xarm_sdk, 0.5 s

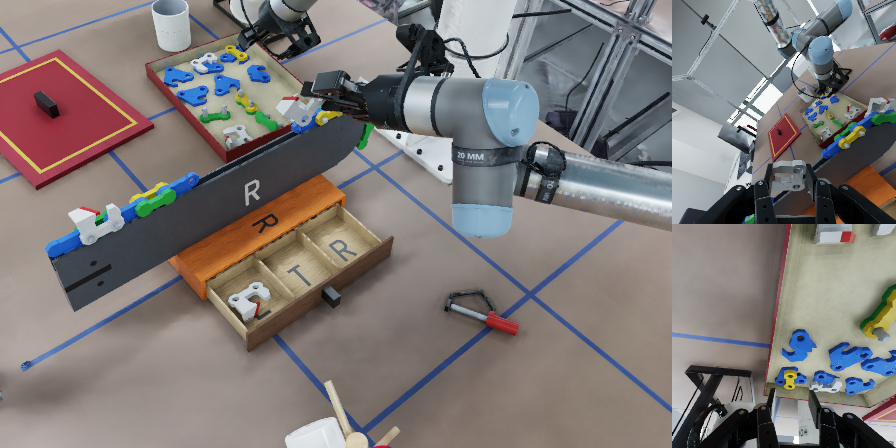R 204 -416 75, 7 -61 -79, 99 11 0, 48. L 421 54 316, 19 -90 -40, -68 17 -71, 47. Camera 936 621 904, -47 -46 -75, -75 66 7
right.set_servo_cartesian([203.7, -416.3, 75.5, 179.9, 38.0, 96.0])
right.set_gripper_position(468)
left.set_servo_cartesian([420.9, 54.0, 315.7, -119.1, -35.5, -150.0])
left.set_gripper_position(460)

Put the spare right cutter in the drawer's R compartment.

right.set_servo_cartesian([203.8, -416.5, 75.6, 179.9, 37.9, 96.0])
right.set_gripper_position(464)
left.set_servo_cartesian([403.4, 83.2, 242.4, -137.4, -9.4, -151.4])
left.set_gripper_position(73)
